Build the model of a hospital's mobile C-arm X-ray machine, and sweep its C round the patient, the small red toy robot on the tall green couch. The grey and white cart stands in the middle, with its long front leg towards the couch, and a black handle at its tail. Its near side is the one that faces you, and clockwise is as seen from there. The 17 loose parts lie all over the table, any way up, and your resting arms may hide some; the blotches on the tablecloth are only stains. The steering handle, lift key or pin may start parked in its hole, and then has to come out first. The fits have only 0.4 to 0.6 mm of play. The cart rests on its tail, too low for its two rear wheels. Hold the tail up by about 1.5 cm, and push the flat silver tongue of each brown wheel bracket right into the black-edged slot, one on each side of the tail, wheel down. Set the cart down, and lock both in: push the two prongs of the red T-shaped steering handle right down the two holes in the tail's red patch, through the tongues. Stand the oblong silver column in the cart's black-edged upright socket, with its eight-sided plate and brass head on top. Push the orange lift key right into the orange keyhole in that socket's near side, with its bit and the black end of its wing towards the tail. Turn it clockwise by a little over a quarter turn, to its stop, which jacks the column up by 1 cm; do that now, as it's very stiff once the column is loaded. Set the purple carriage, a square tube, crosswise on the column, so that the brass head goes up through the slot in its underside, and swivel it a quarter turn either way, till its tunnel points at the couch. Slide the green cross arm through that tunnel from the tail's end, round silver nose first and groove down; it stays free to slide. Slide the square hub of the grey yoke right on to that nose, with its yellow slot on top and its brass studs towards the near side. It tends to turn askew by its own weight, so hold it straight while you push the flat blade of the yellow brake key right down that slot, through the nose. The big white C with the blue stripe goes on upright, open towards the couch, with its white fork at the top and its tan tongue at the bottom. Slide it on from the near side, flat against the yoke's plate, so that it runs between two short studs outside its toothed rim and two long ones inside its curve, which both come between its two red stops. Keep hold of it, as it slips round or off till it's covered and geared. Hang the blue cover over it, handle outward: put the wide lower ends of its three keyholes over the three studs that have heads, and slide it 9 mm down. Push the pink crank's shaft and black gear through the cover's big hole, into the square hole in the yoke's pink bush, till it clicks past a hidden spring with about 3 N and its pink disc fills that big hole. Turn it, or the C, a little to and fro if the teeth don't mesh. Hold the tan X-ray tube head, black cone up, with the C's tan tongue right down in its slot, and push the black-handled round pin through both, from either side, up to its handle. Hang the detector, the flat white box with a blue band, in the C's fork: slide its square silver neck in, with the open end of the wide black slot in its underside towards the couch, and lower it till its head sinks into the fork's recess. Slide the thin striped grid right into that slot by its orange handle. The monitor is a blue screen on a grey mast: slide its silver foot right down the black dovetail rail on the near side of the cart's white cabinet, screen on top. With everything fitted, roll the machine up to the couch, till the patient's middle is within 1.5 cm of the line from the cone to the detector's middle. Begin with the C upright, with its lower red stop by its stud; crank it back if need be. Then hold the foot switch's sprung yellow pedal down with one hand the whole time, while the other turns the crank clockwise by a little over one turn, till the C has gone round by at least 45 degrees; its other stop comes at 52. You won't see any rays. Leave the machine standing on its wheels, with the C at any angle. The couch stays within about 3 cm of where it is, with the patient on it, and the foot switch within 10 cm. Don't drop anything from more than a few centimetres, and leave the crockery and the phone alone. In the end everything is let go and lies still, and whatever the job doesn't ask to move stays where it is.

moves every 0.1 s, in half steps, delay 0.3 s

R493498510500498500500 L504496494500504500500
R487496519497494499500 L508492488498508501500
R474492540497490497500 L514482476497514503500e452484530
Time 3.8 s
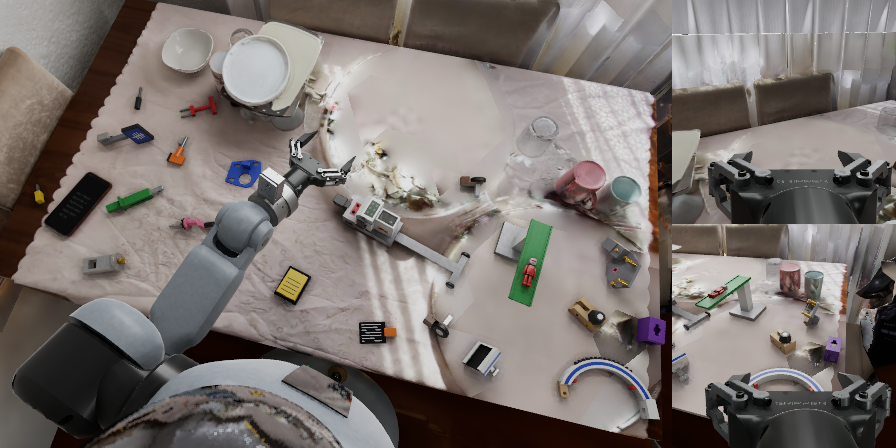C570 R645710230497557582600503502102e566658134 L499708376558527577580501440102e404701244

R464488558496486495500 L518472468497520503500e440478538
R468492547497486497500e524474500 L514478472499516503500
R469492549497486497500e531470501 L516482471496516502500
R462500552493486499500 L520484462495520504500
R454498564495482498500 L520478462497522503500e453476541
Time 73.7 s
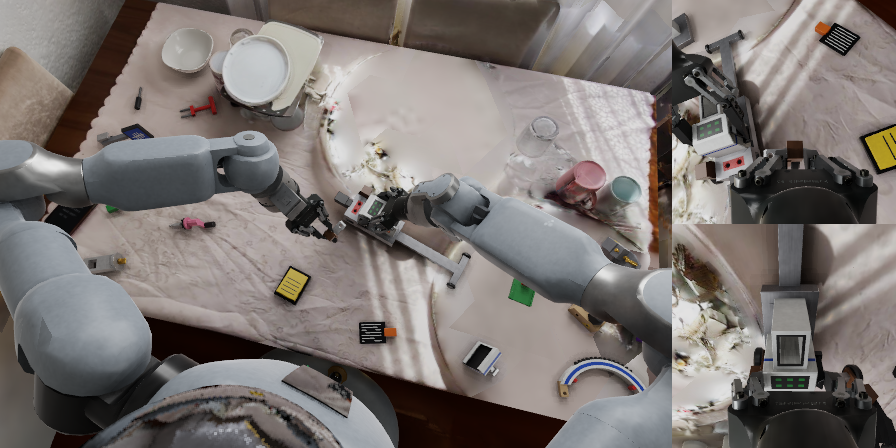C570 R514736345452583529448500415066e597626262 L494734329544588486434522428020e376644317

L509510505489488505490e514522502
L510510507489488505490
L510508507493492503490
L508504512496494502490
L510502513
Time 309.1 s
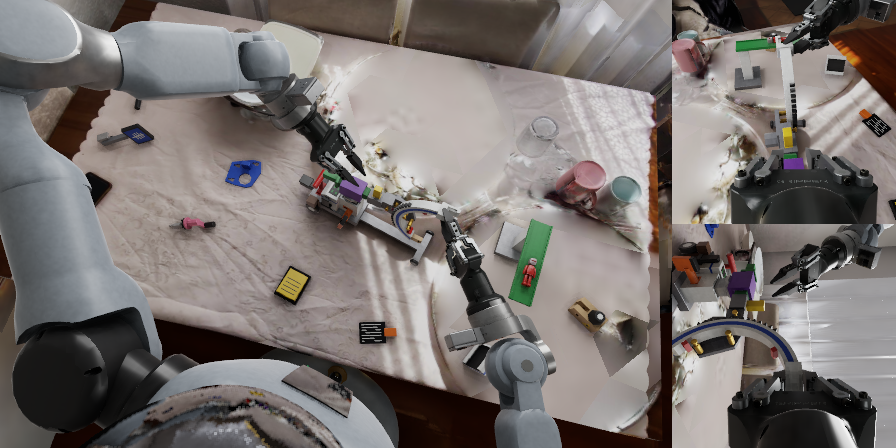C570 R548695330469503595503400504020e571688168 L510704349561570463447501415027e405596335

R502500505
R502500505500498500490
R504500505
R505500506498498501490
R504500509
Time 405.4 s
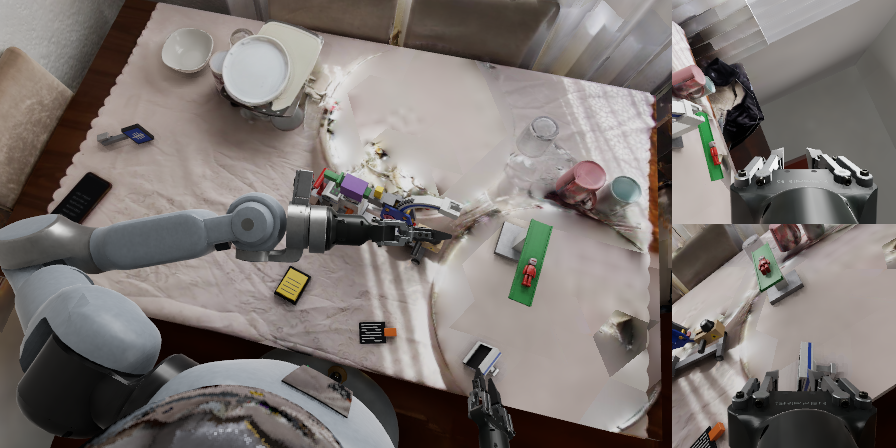C570 R571732255519561577569547446036e607619162 L541664306600506496504408460028e376669298

R503504497
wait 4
R494504496498504501500
R486504493499508503500
R470502496499510507500
R479498492506510504500
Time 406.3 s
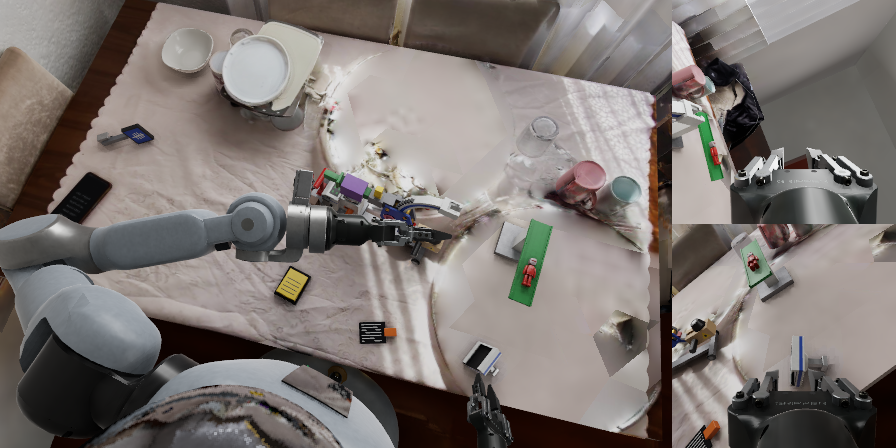C570 R571734253520563575567547442036e607621161 L541664306600506496504408460028e376669298

R475496487511512506500e448538427
R484494470519518503500e399538372
R490492454523524503500e363534349
R518490442522522495500e365508363
R536496444512512488500
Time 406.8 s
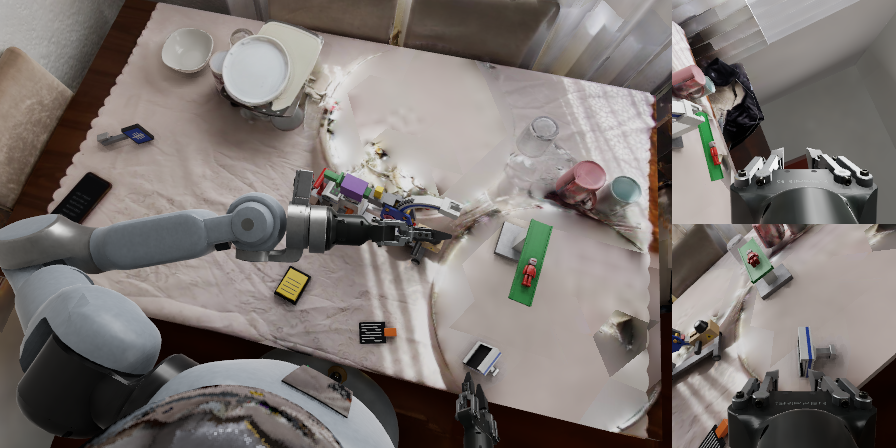C570 R564733254522560577561553441036e600627153 L541664306600506496504408460028e376669298

R537498484501498488500
R529506502490492491500e488482488
R518502512491492495500e476488480
R513502510493496499500
R506506513491494500500
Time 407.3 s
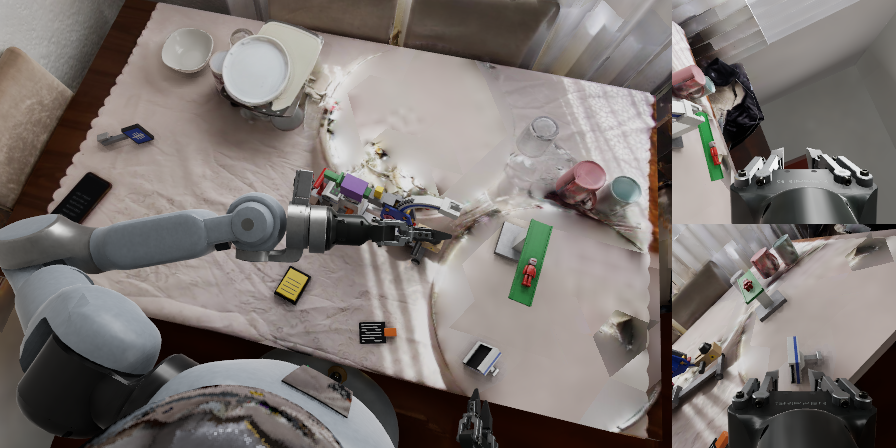C570 R569732247530552580560555442036e583629134 L541664306600506496504408460028e376669298

R504506514491494500500e479500487
R504504514492494501500e468502477
R509500511494498501500
R505500511494496501500
R500504509493494503500
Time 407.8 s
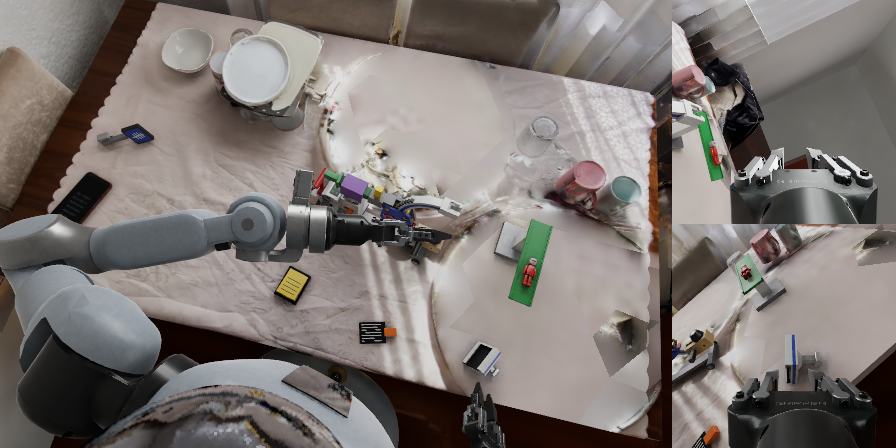C570 R571734249527558577563550441036e580628133 L541664306600506496504408460028e376669298

R501502508e497502499
Re488504492
hold
R502496504
R501496502
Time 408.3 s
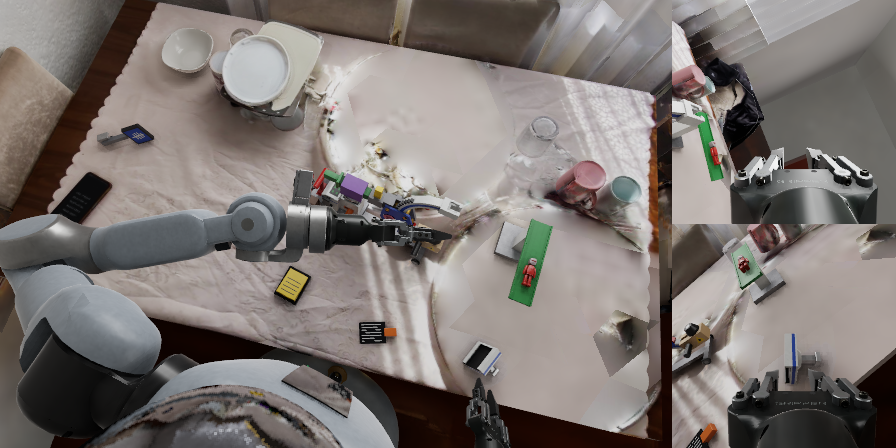C570 R571735251523562575563549440036e579627132 L541664306600506496504408460028e376669298

hold
hold
hold
hold
R500504504
